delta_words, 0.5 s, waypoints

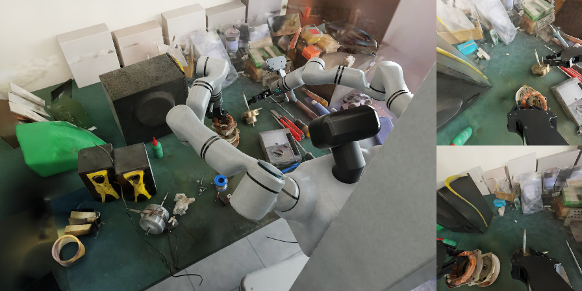R 144 911 958, -53 77 35, 75 23 62, 26. L -5 887 833, 6 96 27, 98 0 -22, 16. Camera 1015, 0 78 62, 100 0 0

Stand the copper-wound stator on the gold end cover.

R down 3 away 2 cw 1 tipleft 1 open 1 L right 5 down 4 away 3 ccw 1 tipright 1 close 16
